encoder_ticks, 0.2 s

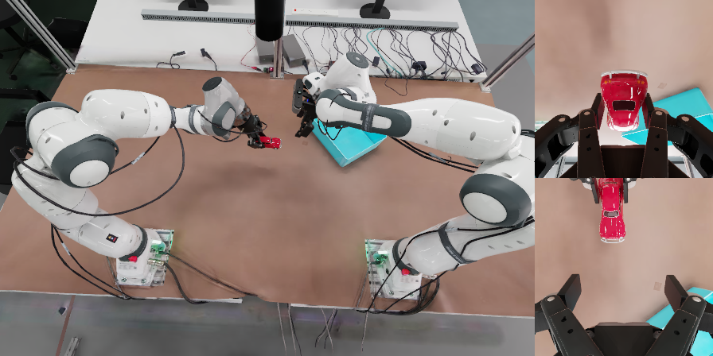R joints 28 2 12 -120 20 134 -57, 435 -91 292, 2 35 -94, 100 -6 0, 88. L joints -21 12 -23 -123 -30 149 -108, 422 45 196, -1 -45 -90, 100 -2 0, 45. Camera -153 9 1127, 40 1 -92, 4 -100 1
2370,2068,2189,688,2271,3574,1399,88,1805,2189,1785,646,1705,3748,819,45

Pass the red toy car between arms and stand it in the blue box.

2389,2149,2207,731,2280,3621,1380,88,1788,2235,1796,698,1743,3747,777,4
